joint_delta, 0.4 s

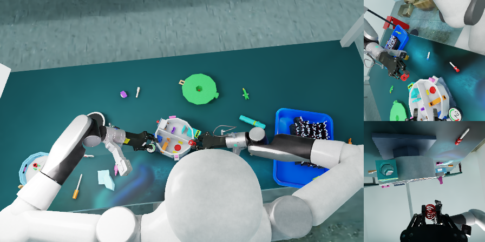R joints 91 63 -125 -116 -108 6 -22, 318 -17 182, 11 92 -39, -97 18 15, 21. L joints -74 78 82 -111 -10 -40 -52, 323 154 224, -3 -73 -69, -41 63 -65, 33. Camera 8 51 1260, 36 -2 -93, -9 -100 -1

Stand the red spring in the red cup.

R500500500500500500500479 L512372431534510478419501
